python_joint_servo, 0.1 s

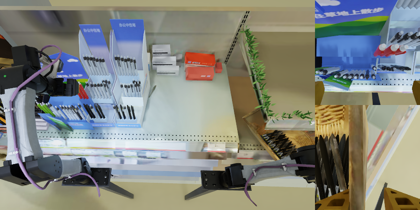R joints -88 120 59 -10 -26 -19, 87 -700 66, 45 -27 -85, -83 -47 -29, 26. L joints 13 77 98 -84 6 11, 274 360 423, 46 1 -89, 1 -100 0, 93. Camera -121 -28 1033, 48 3 -88, 3 -100 -2
right.servo_j([-1.535, 2.098, 1.025, -0.171, -0.453, -0.332])
right.gripper.move(0.026)
left.servo_j([0.233, 1.352, 1.711, -1.462, 0.099, 0.197])
left.gripper.move(0.093)

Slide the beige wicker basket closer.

right.servo_j([-1.522, 1.922, 0.969, -0.210, -0.421, -0.352])
